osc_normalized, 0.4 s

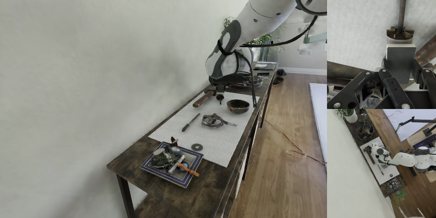R 610 -485 68, 16 -45 -88, 94 34 0, 37. Camera 384 427 408, 50 -74 -45, -84 -53 -7

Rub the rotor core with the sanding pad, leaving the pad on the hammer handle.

[-0.090, 0.234, -0.078, 0.001, -0.001, -0.001, 1.00]
